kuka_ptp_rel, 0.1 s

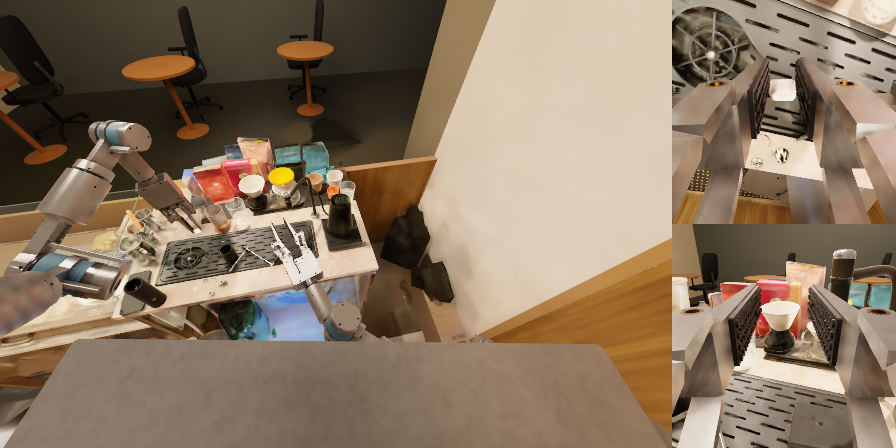R joints 117 -103 -150 -73 -61 32 76, 489 176 229, 87 50 0, 50 -87 0, 34. L joints -134 -66 112 -72 -38 105 -43, 547 503 140, 2 -9 -100, 50 -86 8, 18. Torso joints 127. Base. Camera 55 1 781, 62 0 -78, 1 -100 0

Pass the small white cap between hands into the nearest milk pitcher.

R: GRIP(34.9)
L: PTP_REL {A1 2.43, A2 4.24, A3 -3.04, A4 -0.26, A5 -0.02, A6 -1.83, A7 4.79}
L: GRIP(5.5)
